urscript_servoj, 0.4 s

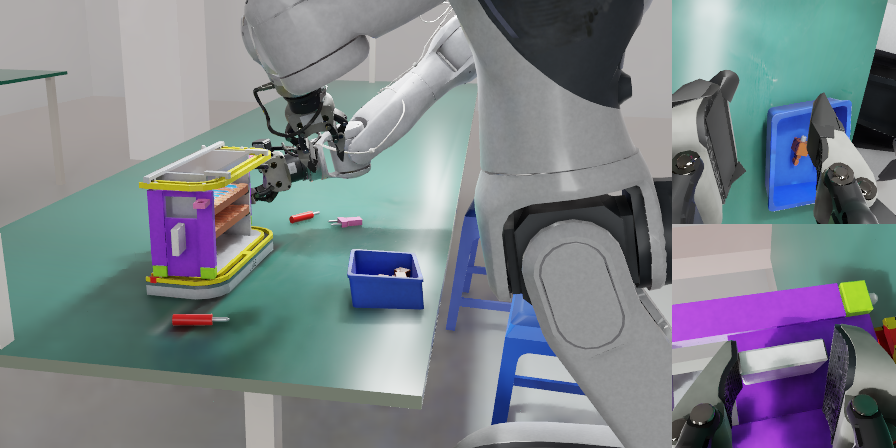R joints -45 -46 10 -73 59 -23 -6, 536 -159 101, 84 50 -23, -20 -12 -97, 44. L joints 24 -60 -13 -103 12 -9 -65, 306 -29 196, -14 -50 -85, -93 -23 29, 34. Camera -28 1159 452, 25 -92 -29, -97 -26 0
servoj([-0.7832, -0.8048, 0.1687, -1.2761, 1.0231, -0.4040, -0.0975]) # right
rq_move(161) # right
servoj([0.4247, -1.0390, -0.2274, -1.7947, 0.2060, -0.1484, -1.1323]) # left
rq_move(183) # left

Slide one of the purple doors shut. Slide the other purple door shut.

servoj([-0.7951, -0.7861, 0.1637, -1.3080, 1.0110, -0.4109, -0.1173]) # right
rq_move(255) # right
